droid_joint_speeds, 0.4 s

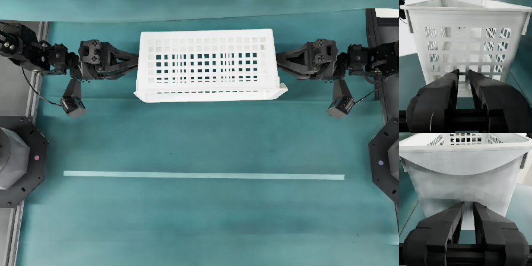R joints -60 19 57 -61 -83 -89, 197 -145 142, 1 100 0, -20 1 98, 9. L joints 62 19 58 64 -83 90, 195 151 139, -1 -100 -1, 20 1 -98, 10. Camera -160 10 818, 28 1 -96, 1 -100 -1

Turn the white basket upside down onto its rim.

[-0.10, -0.15, -0.18, -0.39, 0.29, -1.04, 0.87, 0.07, -0.16, -0.17, 0.35, 0.30, 1.04, 0.86]
